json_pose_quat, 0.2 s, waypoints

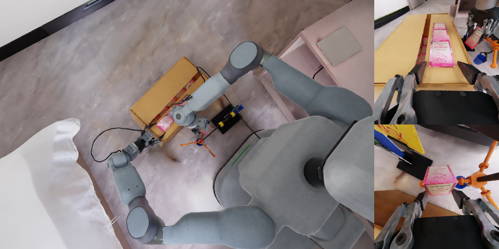R 307 26 181, -31 -16 -94, -38 92 -2, 59. L 481 189 232, -3 -85 -53, -100 4 -2, 75. Camera 289 177 1285, 9 -10 -99, -75 -66 0
{"right": {"position": [0.307, 0.026, 0.181], "rotation": [0.172, 0.191, -0.965, 0.046], "gripper": 0.059}, "left": {"position": [0.481, 0.189, 0.232], "rotation": [0.343, 0.601, -0.636, 0.341], "gripper": 0.075}}

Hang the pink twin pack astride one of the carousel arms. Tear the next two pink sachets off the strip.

{"right": {"position": [0.306, 0.029, 0.175], "rotation": [0.171, 0.190, -0.966, 0.046], "gripper": 0.018}, "left": {"position": [0.481, 0.187, 0.231], "rotation": [0.344, 0.601, -0.635, 0.342], "gripper": 0.076}}
